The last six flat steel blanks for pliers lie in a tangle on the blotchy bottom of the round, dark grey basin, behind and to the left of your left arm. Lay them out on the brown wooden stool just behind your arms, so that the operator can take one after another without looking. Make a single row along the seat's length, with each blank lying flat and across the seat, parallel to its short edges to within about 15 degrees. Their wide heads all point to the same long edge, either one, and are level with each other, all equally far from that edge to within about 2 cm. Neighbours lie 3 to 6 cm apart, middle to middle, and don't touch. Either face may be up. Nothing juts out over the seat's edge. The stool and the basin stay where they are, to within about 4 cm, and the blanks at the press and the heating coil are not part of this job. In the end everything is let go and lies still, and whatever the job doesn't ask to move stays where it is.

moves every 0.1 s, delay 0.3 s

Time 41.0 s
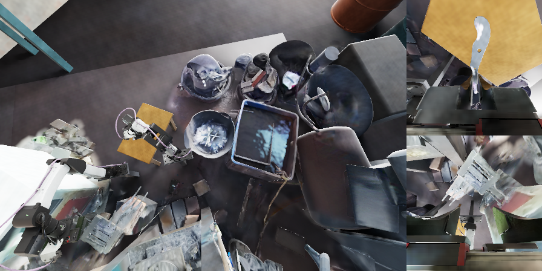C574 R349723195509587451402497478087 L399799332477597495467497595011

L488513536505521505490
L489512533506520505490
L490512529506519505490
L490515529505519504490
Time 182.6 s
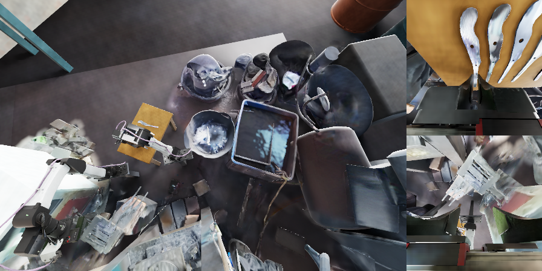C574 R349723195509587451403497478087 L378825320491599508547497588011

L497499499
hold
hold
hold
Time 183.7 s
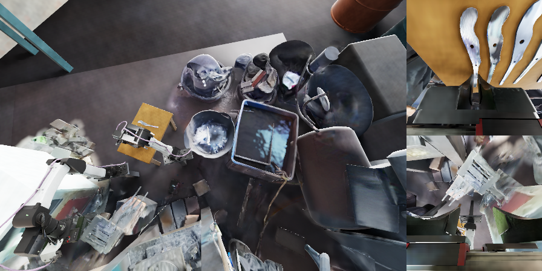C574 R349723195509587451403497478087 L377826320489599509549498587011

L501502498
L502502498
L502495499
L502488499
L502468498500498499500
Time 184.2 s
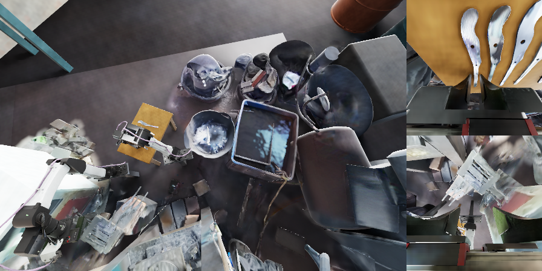C574 R349723195509587451403497478087 L377826320488599509549498587022

L502448497500496499500
L510433487500490500500
L515426477500484501500
L525439467500482499512
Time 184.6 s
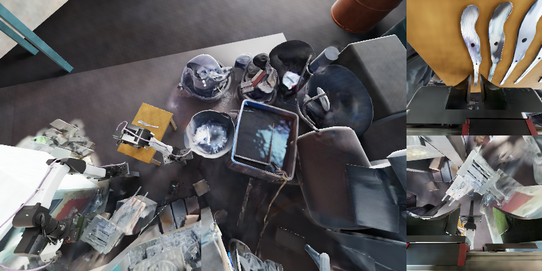C574 R349723195509587451403497478087 L378825319490599508549498587022

L535456464499482495512
L542471465498483492508
L544476466499484492500
L540475466499485494500
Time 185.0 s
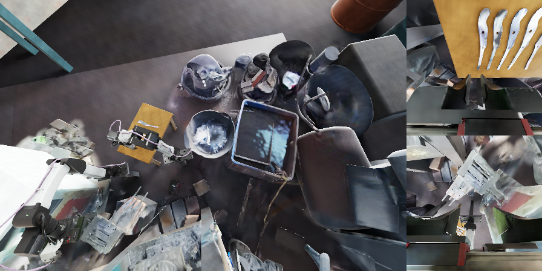C574 R349723195509587451403497478087 L379804311482598508536499593034

L538474466500485496500
L537475467500485496500
L539477467500485495500
L539479468500486495500
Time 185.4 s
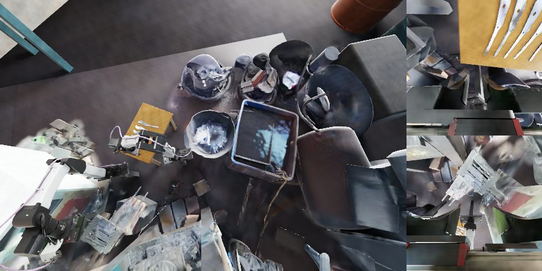C574 R349723195509587451403497478087 L388799301486599505523499597034

L540480469500487495500
L541482469501488495500
L541483469501489495500
L542484470501490495500
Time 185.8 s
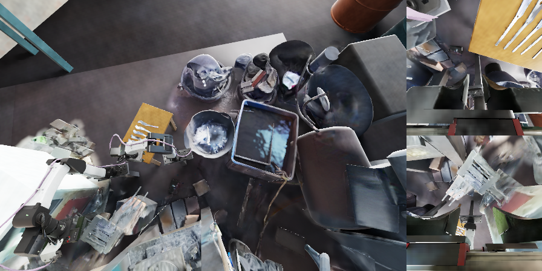C574 R349723195509587451403497478087 L397794289487599502506499600034

L542486472501491495500
L542487473502492496500
L542489473502492496500
L542490474503492496500
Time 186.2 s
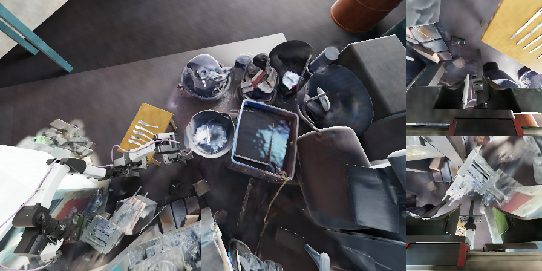C574 R349723195509587451403497478087 L408790275488599499487499599034

L541491476503492496500
L542492479503492497500
L542492482503493498500
L541492483503493498500
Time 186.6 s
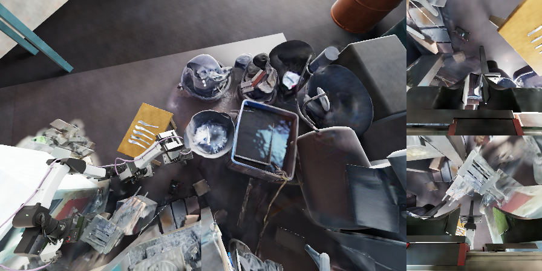C574 R349723195509587451403497478087 L418788264491600497474500597034

L543493487503493498500
L543494490504493499500
L543494492504493499500
L544494496504493499500
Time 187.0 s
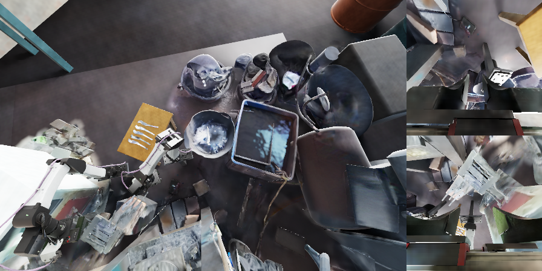C574 R349723195509587451403497478087 L430788253493600497460500592034

L544494500504494500500
L544494503504493500500
L543494508504493500500
L542494511504493500500
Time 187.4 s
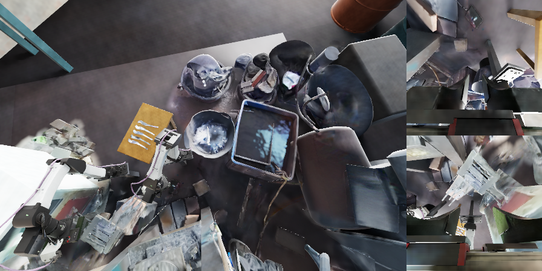C574 R349723195509587451403497478087 L445788247495600497447500585034

L542494514503493500500
L541494519503493501500
L540495523503493501500
L538495525504494501500
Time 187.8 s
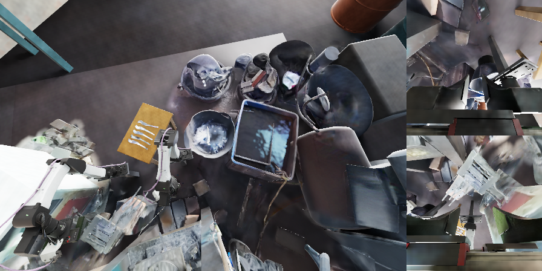C574 R349723195509587451403497478087 L461788245496600497436500577034

L535495529504494501500
L533495532504493501500
L531495535504493501500
L528494538503493501500
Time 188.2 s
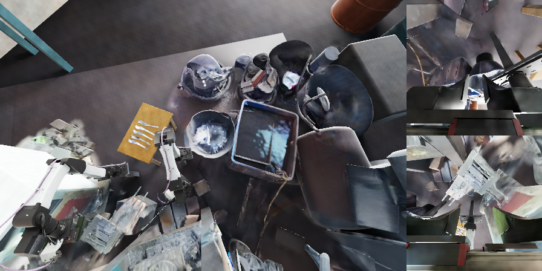C574 R349723195509587451403497478087 L476788249497600497425500567034

L525494541503493501500
L522494542503493501500
L518495544504493501500
L514496546504493502500
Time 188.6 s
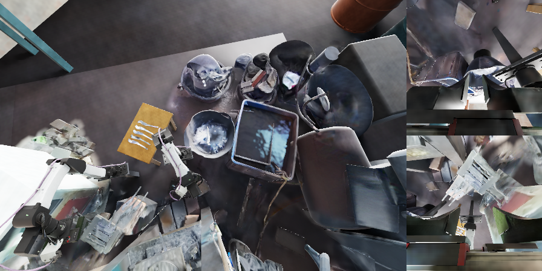C574 R349723195509587451403497478087 L491788259498600498416499554034

L512496547504493502500
L509496547503493502500
L506497547503494502500
L504497546503494502500
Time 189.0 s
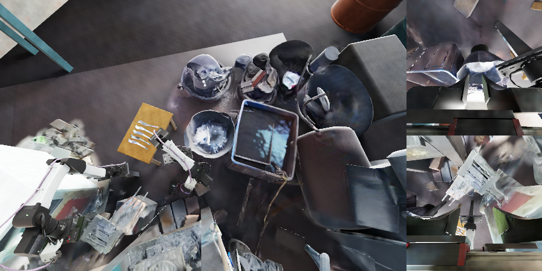C574 R349723195509587451403497478087 L499788270499600499410499543034

L503498545502494502500
L503499545502493502500
L504500544502493502500
L505502542502493502500
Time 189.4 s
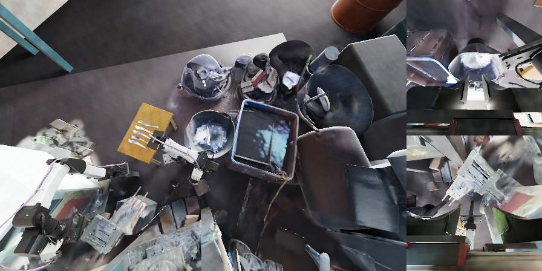C574 R349723195509587451403497478087 L505788287499600501404499528034

L508505541502493502500
L511505541501493500500
L514505541501493498500
L517504541502493497500
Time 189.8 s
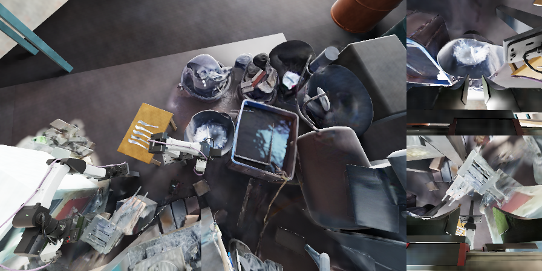C574 R349723195509587451403497478087 L507790300496600502401496516034

L520504541502493497500
L522505542502492496500
L522506543503491496500
L520507543503491496500
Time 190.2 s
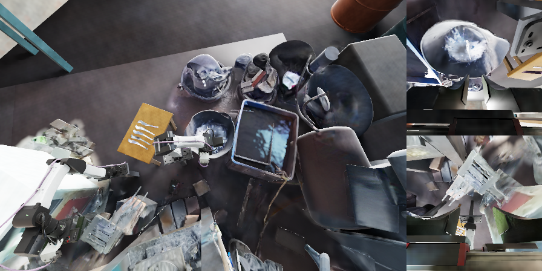C574 R349723195509587451403497478087 L508794313493600501400493503034

L520510542503492496500
L520512542503492496500
L520514541503493496500
L520517540503496496500
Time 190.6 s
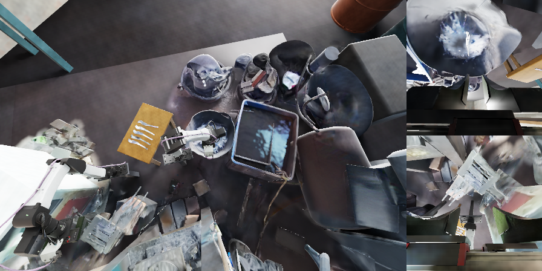C574 R349723195509587451403497478087 L512799326492600501401493490034

L519520538503499496500
L518523537503501497500
L517527533503502497500
L516530529503502496500
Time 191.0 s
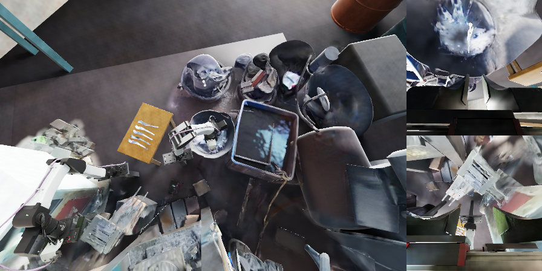C574 R349723195509587451403497478087 L515807338493600502402493481034

L515532526502502496500
L514534522502502496500
L512537518502501496500
L513538515503501496500
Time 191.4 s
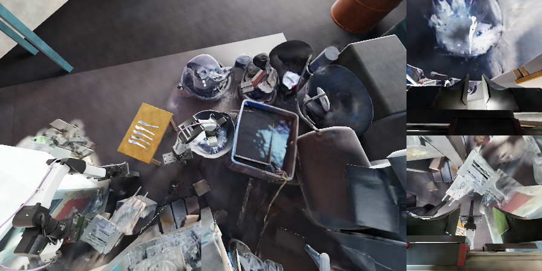C574 R349723195509587451403497478087 L517820346492600502402493481034

L511539513503501496500
L508541512502501497500
L506541511502501497500
L505541511502501497500
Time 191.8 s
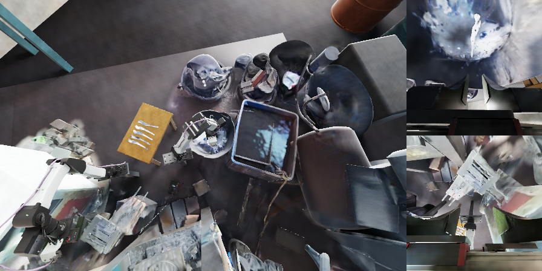C574 R349723195509587451403497478087 L518832349493600502402493481034

L507541512502501497500
L508538513502501497500
L509526514502500497500
L510520513502500496500
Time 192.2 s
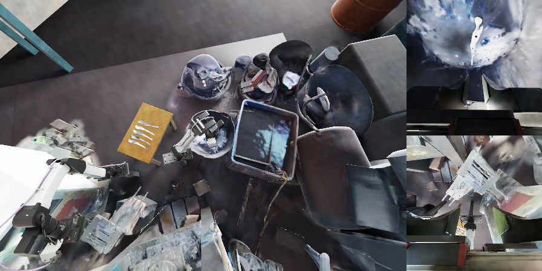C574 R349723195509587451403497478087 L517847350493600502402493482034

L509517511502500497500
L508519509
L505518506
L504514505
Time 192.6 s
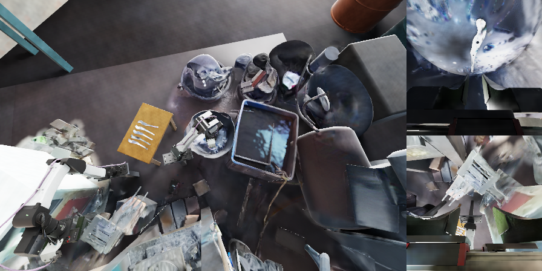C574 R349723195509587451403497478087 L518857352494600503402495482034

L504511506
L504510506
L504510506
L503510505
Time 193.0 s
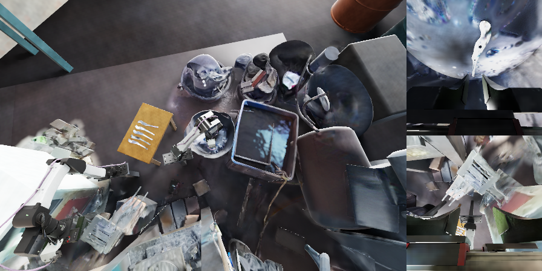C574 R349723195509587451403497478087 L518862352495600503402495482034

L502509504
L502506504
L502504504
L502502504
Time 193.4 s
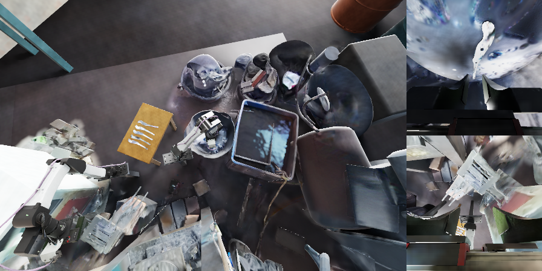C574 R349723195509587451403497478087 L519865353495600504402496482034

L502502504
L501502503
L501502503
L500501502
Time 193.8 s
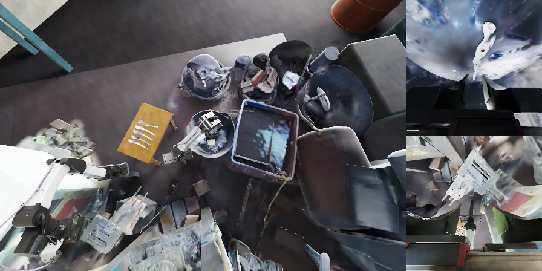C574 R349723195509587451403497478087 L519866353495600504402496482034

hold
L499501498
L499501498
L499501498
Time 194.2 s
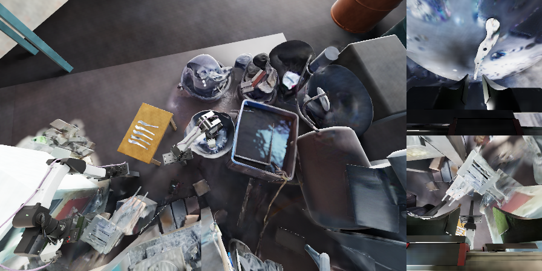C574 R349723195509587451403497478087 L520866354496600504402497482034

L499500498
L498500497
L498500497
L498500497
L497504498
L496508498
L496510499
L496511500
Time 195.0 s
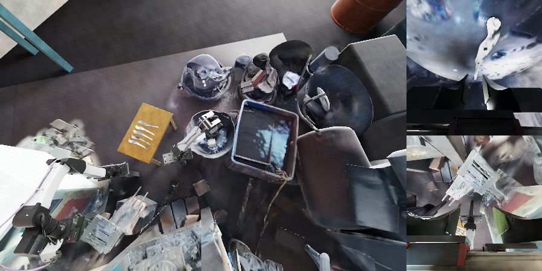C574 R349723195509587451403497478087 L520866354496600504402497482034

L499507503
L503503505
L505501506502500497500
L506500507502500497500
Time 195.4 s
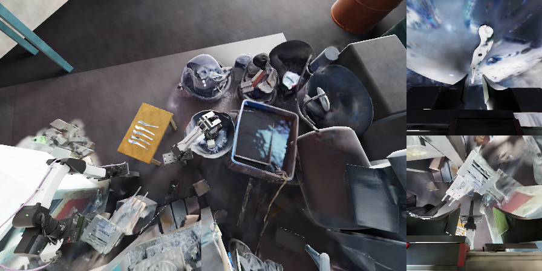C574 R349723195509587451403497478087 L517869352493600502402494482034

L506500506502500497500
L506500506502500497500
L505500505502500497500
L504502504
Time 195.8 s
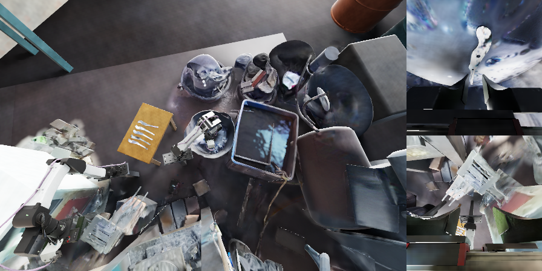C574 R349723195509587451403497478087 L517870353493600502402493482034

L503504503
L501507501
L501507500
L502504500
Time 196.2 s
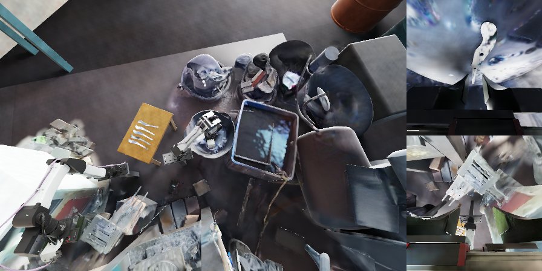C574 R349723195509587451403497478087 L518870354495600503402495482034

L502503501
L502503501
L502503501
L502503501
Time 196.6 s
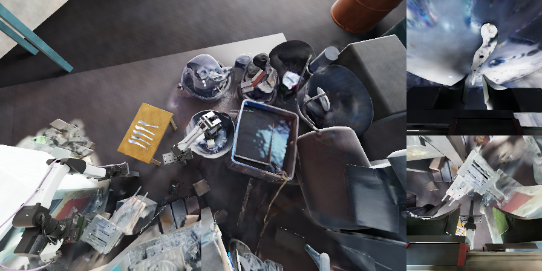C574 R349723195509587451403497478087 L518871354495600503402495482034

L502503501
L502503501
L502503501
L502503501
L502503501
L502503500
L502503501
L502503501
L502503501500500500467
L502503501500500500467
L499503499500500500483
L495500495499499501490
L496500495499499501490
L496500495499499501490
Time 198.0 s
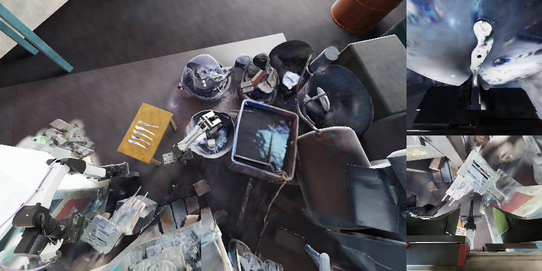C574 R349723195509587451403497478087 L519871355496600505402497482011

L496500495
L495500495
L496500495
L496500495
L496500495
L496500496
L495500496
L495500496
L496500495
L496500495
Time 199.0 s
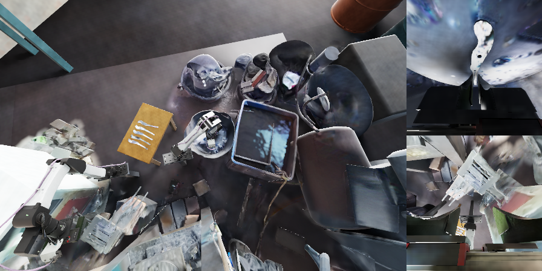C574 R349723195509587451403497478087 L519872355496600505402497482011

L496500495
L495500496
L495500496
L496500496
L496500495
L496498495
L496496496
L495494496
L496492496
L497489496
L498485497
L498486498
L501486500
L505486503
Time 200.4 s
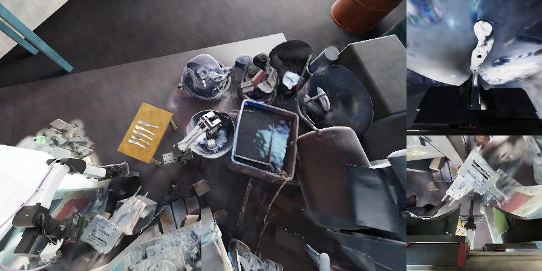C574 R349723195509587451403497478087 L518871354496600505402497482011

L505486503
L505486503
L505486503
L505487503
L504491502
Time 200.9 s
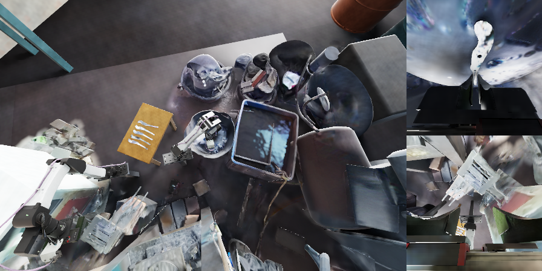C574 R349723195509587451403497478087 L517871353495600504402495483011

L502496500
hold
L499501498
hold
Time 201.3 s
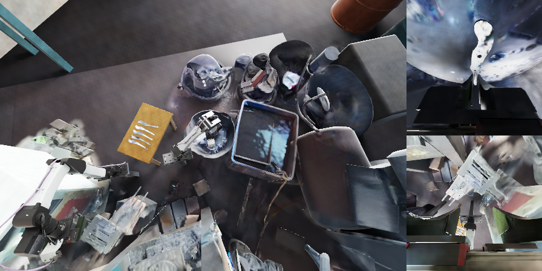C574 R349723195509587451403497478087 L518868354496600504402497482011

hold
hold
L500494500
L500487500
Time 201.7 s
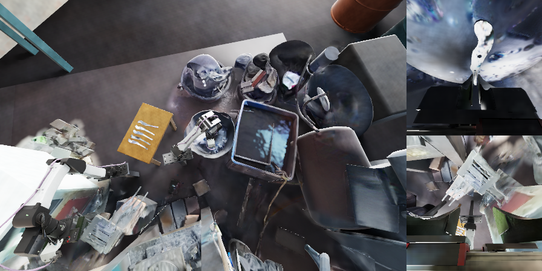C574 R349723195509587451403497478087 L518868354495600504402496481011

L501472499
L504460500
L506446498
L505438495
L502435490
L500434486498501502490
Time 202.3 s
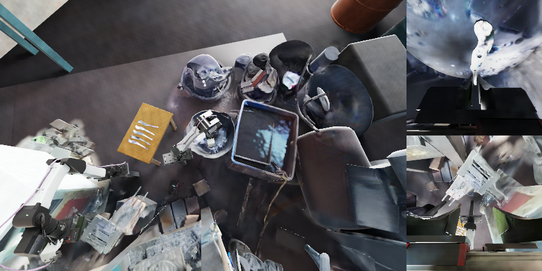C574 R349723195509587451403497478087 L518859354495600504402496481011

L498436484497501503490
L495437483497500504490
L494437484496500505490
L495436486496500505490
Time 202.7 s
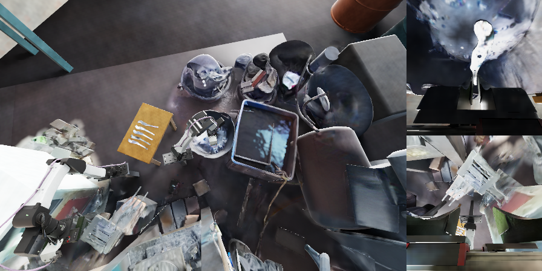C574 R349723195509587451403497478087 L521836354499600507402500481011

L497455492497500504490
L499475495498500503490
L498494495498501503490
L500500497
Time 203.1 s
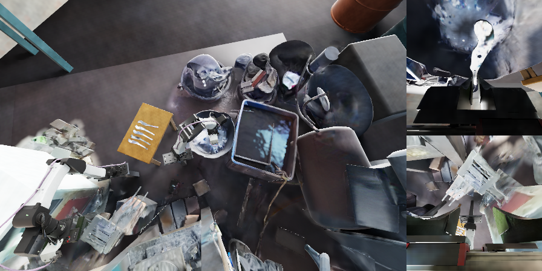C574 R349723195509587451403497478087 L520816351497600506402498481011

L503499500
L505499501
L505499501
L505499502
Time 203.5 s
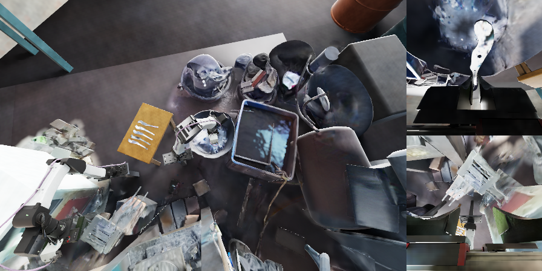C574 R349723195509587451403497478087 L519812349495600504402496481011

L504500502
L502501502
L501502501
L500502500
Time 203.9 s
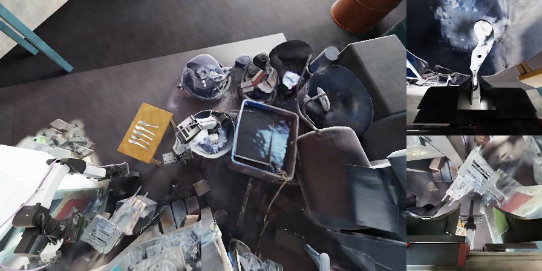C574 R349723195509587451403497478087 L520812349495600504402496481011

L499503500
L499503500
L497485492
L495467484
L491455468
L489445457
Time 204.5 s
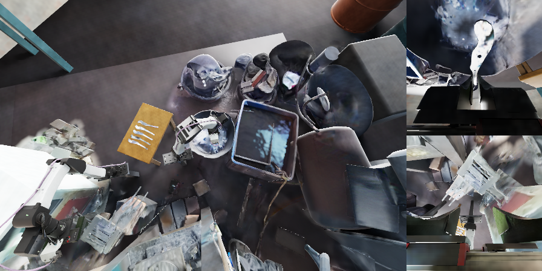C574 R349723195509587451403497478087 L520811349495600504402496482011

L485453454501500498490
L477468453499501501490
L472481455498502504490
L473485455498505504490
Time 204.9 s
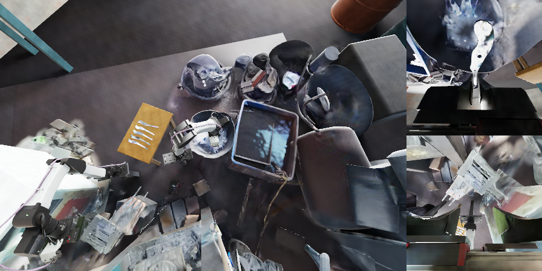C574 R349723195509587451403497478087 L521799340498600505401498486011

L476484456499507503490
L476484457500508502490
L476486457500509502490
L475488458500509502490
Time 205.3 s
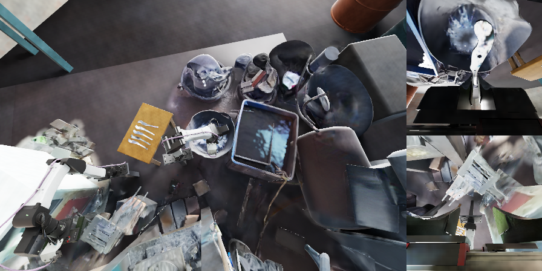C574 R349723195509587451403497478087 L517792326497600505400497494011

L475489459500509502490
L475491460500508502490
L474492460500508502490
L474494461500507502490
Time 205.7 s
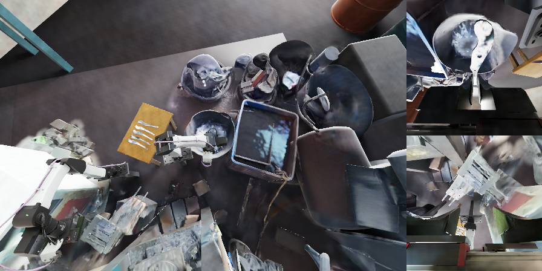C574 R349723195509587451403497478087 L514786311498600505400498509011

L474495462500507502490
L475497463500507501490
L475498464501506501490
L474499465501506501490
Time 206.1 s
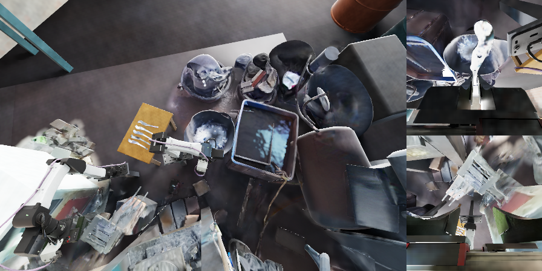C574 R349723195509587451403497478087 L509783294499600505404498526011

L474499466501506501490
L475498467500505500490
L475498468500505500490
L474498468500505499490
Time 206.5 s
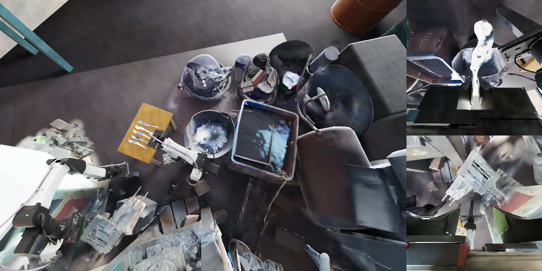C574 R349723195509587451403497478087 L504782281499600506408497539011

L474498468500506500490
L472498469500506500490
L471498471499506500490
L469498472499506500490
